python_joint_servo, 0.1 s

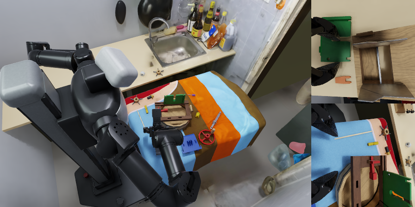R joints -62 -64 90 -144 -71 46 -16, 251 -39 79, 19 55 -81, 94 -35 -2, 92. L joints 84 32 53 -137 23 72 -34, -50 523 19, -13 2 -99, -15 -99 0, 61. Camera 32 -555 1146, 23 53 -82, 92 -40 0
right.servo_j([-1.078, -1.112, 1.572, -2.507, -1.243, 0.802, -0.279])
right.gripper.move(0.092)
left.servo_j([1.463, 0.555, 0.919, -2.398, 0.397, 1.258, -0.600])
left.gripper.move(0.061)

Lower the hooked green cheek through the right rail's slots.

left.servo_j([1.470, 0.548, 0.931, -2.414, 0.397, 1.266, -0.608])
left.gripper.move(0.020)
